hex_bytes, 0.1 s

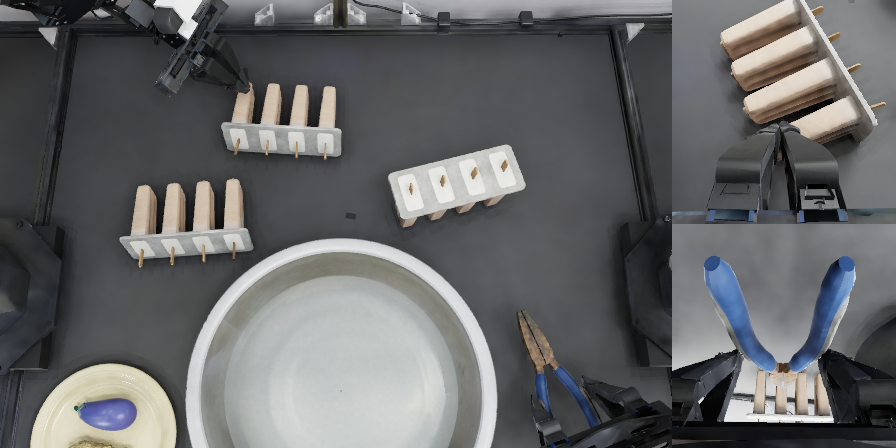R 255 723 19, -19 82 54, -94 1 -34, 59. L -138 741 443, 74 59 -34, -41 -1 -91, 0. Camera 795, -1 95 30, 100 1 0

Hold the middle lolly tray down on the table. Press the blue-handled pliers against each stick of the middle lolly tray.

800800800800800800B7C800800800800800800FFF
